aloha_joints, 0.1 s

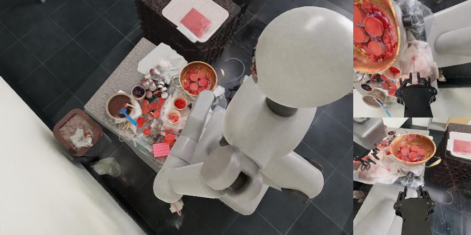R joints -64 24 -14 -104 7 -16 -10, 122 -197 70, 77 19 -62, 24 -97 0, 42. L joints -27 19 84 -101 51 66 -73, 221 -4 75, 12 -3 -99, -96 25 -12, 18. Camera 110 317 1243, 14 -21 -97, -83 -56 1
[-0.478, 0.323, 1.475, -1.771, 0.892, 1.155, -1.267, 0.25, -1.120, 0.417, -0.247, -1.806, 0.120, -0.286, -0.171, 0.60]

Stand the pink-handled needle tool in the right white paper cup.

[-0.422, 0.322, 1.420, -1.727, 0.864, 1.123, -1.212, 0.20, -1.120, 0.417, -0.247, -1.806, 0.120, -0.286, -0.171, 0.60]
